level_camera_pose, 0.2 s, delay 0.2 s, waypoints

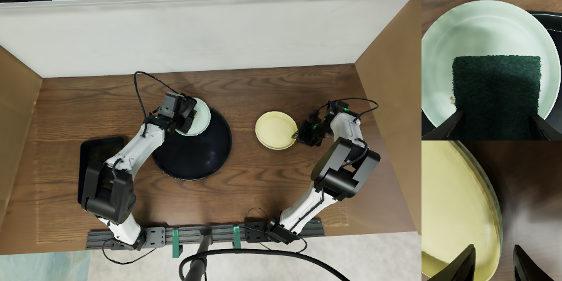R 367 830 301, -32 94 10, 84 33 -43, 30. L -107 770 369, 23 84 50, 87 6 -49, 42. Camera 872, -1 94 33, 100 1 0
R592708325468594510584533457030 L473692342523584550587506451042

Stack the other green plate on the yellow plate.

R583690328470595513585532457039 L473692342523584549587504451000
